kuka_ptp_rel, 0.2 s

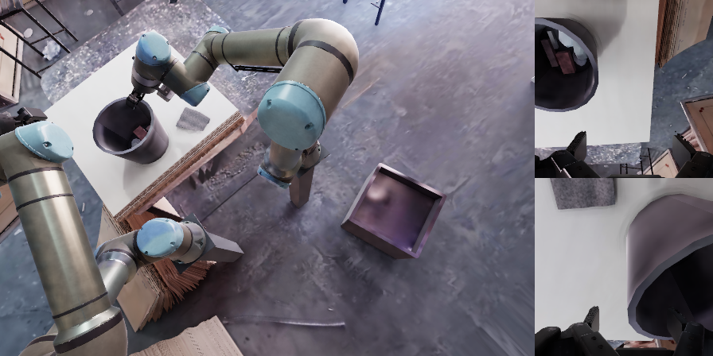R joints 110 -99 126 -154 -79 -2, 425 71 261, 49 39 -78, -48 87 13, 72. L joints 72 -128 111 -103 -82 -15, 369 341 425, 50 0 -87, 1 100 1, 88. Camera -314 10 990, 30 -11 -95, -62 -78 -10

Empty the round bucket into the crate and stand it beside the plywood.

R: PTP_REL {A1 0.28, A2 1.34, A3 0.04, A4 -1.46, A5 -0.16, A6 0.22}
R: GRIP(51.8)
